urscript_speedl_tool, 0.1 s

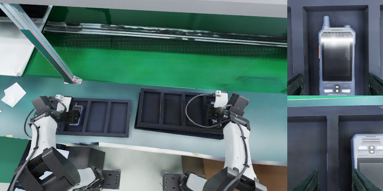R 357 715 259, 4 84 55, 100 1 -8, 39. L -364 766 238, 1 91 41, 100 0 -3, 73. Camera 837, 2 91 42, 100 -2 0

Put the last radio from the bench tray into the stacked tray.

speedl(in_tool([0.004, 0.003, 0.001, 0.00, 0.00, 0.00]), a=5) # right
rq_move(156) # right
speedl(in_tool([-0.003, 0.002, 0.006, 0.00, 0.00, 0.00]), a=5) # left
rq_move(66) # left
